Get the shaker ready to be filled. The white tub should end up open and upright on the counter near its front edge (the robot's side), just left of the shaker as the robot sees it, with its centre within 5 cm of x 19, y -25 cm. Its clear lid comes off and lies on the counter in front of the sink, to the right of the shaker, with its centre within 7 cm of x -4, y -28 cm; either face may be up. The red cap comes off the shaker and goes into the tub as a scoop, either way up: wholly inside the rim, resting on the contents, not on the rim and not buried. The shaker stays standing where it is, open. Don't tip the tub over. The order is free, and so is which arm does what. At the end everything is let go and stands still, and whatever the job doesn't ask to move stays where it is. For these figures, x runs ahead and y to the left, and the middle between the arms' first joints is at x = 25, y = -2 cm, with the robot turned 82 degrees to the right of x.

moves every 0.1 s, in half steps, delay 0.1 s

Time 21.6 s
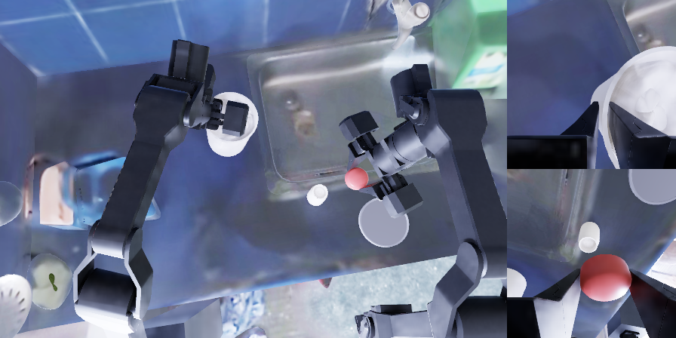C572 R550658291472596492543505410036 L479663329510590543597500477005

L547500433500516500495
L563498412500522500495
L569500402499524498495
L568502396498526497495
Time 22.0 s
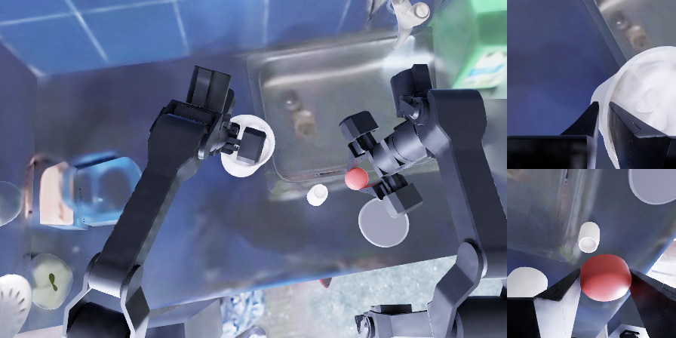C572 R550658291472596492543505410036 L489662314516590541594500465005

L570506395498528497495
L571508397497528495495
L569512398496530493495
L566520404494528494495
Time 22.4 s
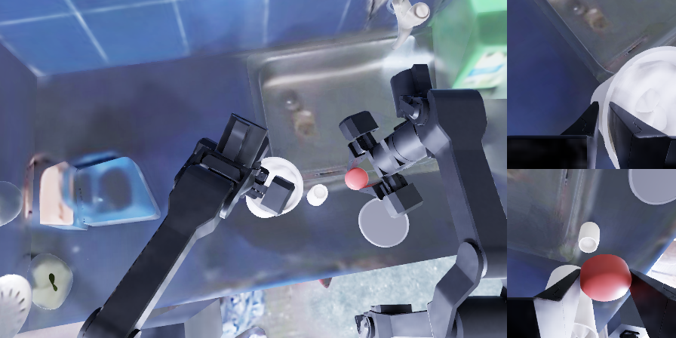C572 R550658291472596492543505410036 L504662293526589536585496447005

L560526411494526494495
L535538444496516497495
L515544473497508499495
L503540496
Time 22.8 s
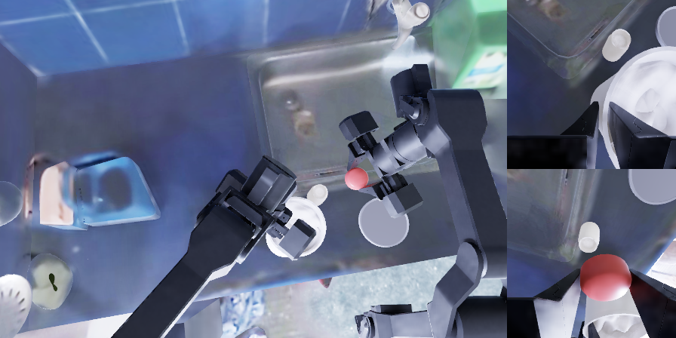C572 R550658291472596492543505410036 L514666279535589529576491435005

L500534500
L500526500
L499518498
L499512498
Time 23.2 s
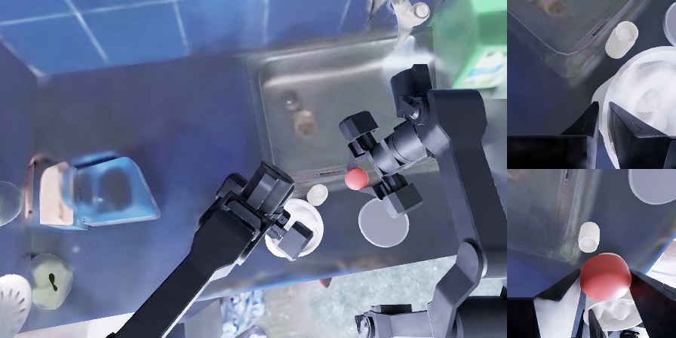C572 R550658291472596492543505410036 L514672279535589530576492435005

L499510498
L499508498
L500508496
L498508497
L498508497
L499508498
L499506498
L499504498
